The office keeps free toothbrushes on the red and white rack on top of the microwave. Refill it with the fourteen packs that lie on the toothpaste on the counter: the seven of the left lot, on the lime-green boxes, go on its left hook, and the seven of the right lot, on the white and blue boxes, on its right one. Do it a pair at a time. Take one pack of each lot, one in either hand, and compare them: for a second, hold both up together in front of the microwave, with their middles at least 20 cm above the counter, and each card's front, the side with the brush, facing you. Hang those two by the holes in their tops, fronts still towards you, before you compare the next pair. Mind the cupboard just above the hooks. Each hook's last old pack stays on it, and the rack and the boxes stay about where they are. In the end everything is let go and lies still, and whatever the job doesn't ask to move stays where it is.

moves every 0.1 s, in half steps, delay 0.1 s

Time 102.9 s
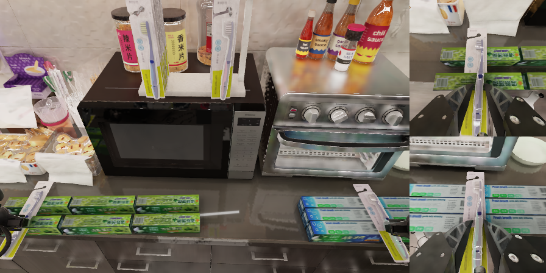C542 R622658335500584555600500500020e606582224 L372661337499589546600501500020e365570234

R496466496502490492490 L502460498500502498490
R492448492503478484490 L506438498498502496490
R457440476515466481490 L536420496512506493490
R424442460527458483490 L566412490525512489490
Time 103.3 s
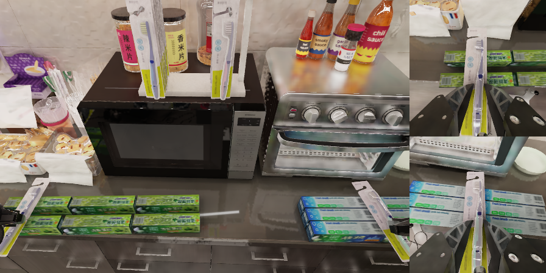C542 R618648334500580560599490514020e604573219 L375649337504587548600497497020e367564230

R399456447530464492490 L581430486533516486490e531438438
R387462454532470504490 L586446493539514486490
R382458472537478514490 L590462497541512488490
R385454486539484520490 L590464505543512488490
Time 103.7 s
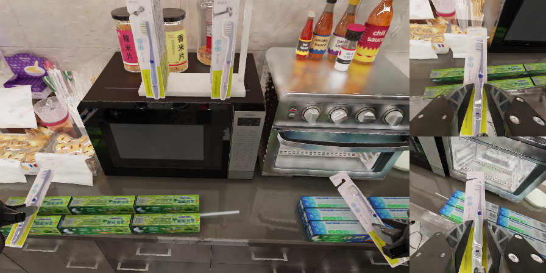C542 R599639327486565575594484531020e599558210 L391637336516572568599491487020e371556221

R384454502541488524490 L593472509543512486490
R386454512541492526490 L591472515543510486490
R383456524541494526490 L593476519543508486490
R382456532544498528490 L595476523545506486490
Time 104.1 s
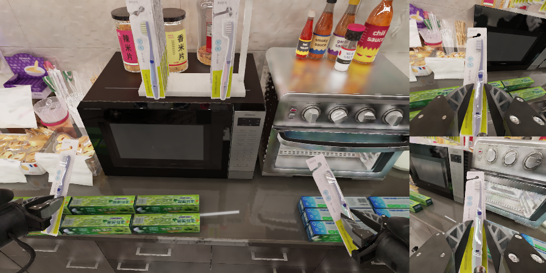C542 R573627330471530591594489534020e599563207 L412629341528539588596488474020e369562220

R384458540542502528490 L598478527543504486490
R388462542539502526490 L598480529541504488490
R388462546539506524490 L596476531542500490490
R393468550537510524490 L594474533540496490490
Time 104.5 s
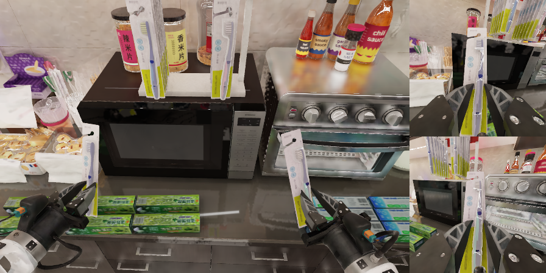C542 R553619338471500596596495529020e604578217 L429623346531510594595490469020e365576231

R388470548537510522490 L596472533538494492490
R393474552535514516490 L596470533536490494490
R395482550529518512490 L594468533530484496490
R394482548525520509490e407654595 L592466533526480501490
